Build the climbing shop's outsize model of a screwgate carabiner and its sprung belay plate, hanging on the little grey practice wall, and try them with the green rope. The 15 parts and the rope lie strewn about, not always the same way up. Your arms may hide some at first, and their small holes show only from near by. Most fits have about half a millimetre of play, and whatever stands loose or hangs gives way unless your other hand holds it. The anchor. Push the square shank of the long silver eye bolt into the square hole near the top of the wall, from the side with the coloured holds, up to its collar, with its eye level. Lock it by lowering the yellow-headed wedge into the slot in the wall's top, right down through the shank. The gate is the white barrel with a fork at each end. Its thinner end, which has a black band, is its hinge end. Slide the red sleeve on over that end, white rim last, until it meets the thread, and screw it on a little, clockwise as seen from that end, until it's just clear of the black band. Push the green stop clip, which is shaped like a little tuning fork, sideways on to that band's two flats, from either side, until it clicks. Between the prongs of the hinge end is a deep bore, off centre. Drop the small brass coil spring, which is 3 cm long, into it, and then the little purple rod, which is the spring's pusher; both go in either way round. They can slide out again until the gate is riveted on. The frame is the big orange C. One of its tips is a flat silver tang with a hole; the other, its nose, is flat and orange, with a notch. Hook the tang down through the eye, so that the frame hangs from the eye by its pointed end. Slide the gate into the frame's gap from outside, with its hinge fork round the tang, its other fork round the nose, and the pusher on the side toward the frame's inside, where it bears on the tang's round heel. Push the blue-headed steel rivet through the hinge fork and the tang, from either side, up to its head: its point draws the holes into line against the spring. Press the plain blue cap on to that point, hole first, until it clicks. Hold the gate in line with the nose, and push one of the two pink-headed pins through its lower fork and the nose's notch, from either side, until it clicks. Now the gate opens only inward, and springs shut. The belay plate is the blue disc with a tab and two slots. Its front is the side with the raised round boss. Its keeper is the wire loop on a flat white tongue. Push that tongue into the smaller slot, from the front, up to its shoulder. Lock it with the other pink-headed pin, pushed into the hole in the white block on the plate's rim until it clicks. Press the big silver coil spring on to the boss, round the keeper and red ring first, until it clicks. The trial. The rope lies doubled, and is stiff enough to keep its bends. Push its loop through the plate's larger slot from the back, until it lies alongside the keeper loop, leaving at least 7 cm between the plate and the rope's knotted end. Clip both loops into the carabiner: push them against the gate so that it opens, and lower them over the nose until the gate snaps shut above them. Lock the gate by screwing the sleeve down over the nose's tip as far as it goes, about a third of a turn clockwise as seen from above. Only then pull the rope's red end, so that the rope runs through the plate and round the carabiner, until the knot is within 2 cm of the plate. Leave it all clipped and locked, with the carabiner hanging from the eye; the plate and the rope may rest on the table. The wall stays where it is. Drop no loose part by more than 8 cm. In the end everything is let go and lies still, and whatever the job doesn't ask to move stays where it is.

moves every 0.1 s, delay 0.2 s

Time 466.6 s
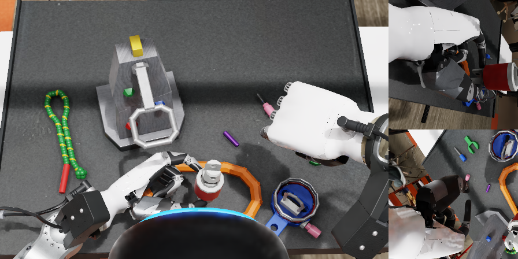C565 R543665320499599515414492550017e587617263 L512685312599500485485493401028e447660259

R533521515496522504505
R530523516496522504505 L500500502502493503490
R529525515495523504500 L500500505503486506490
R526526515495523504500 L501499505504483508490
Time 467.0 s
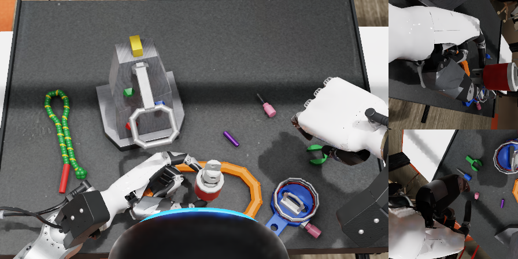C565 R554673325499600510429492570019e587620262 L512685312599500488488493401028e446660257

R527529514495523504500 L502497506505482508490
R526531513495522504500 L502498506505482508490
R525533513495522503500 L501498506505482509490
R522533512495521502500 L502499506505483508490
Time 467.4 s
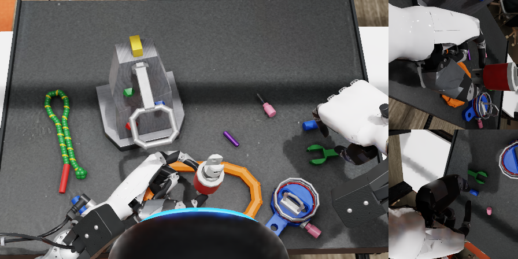C565 R561683330495600505450493586020e586626264 L512685315599509511511498401028e445660252

R520531510496519501500 L502499504504485507490
R516523509497515501500 L502500502504488506490
R512518508498512500500 L501500501503491506490
R508514508499509500500 L502500500502493504490
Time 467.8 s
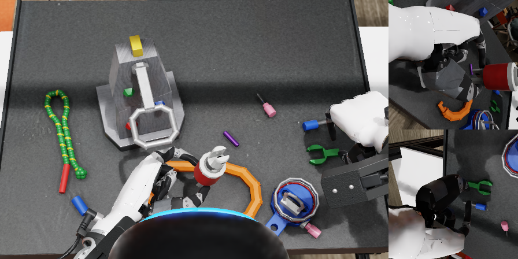C565 R566695333491600500471498596020e584634267 L511684317594516531530504405028e446661249

R506513506499507500500 L503500499502494503490
R505510506499505500500 L503501498501496503490
R504507505500504500500 L503500498501497503490
R503506505500504499500 L503500498501497502490
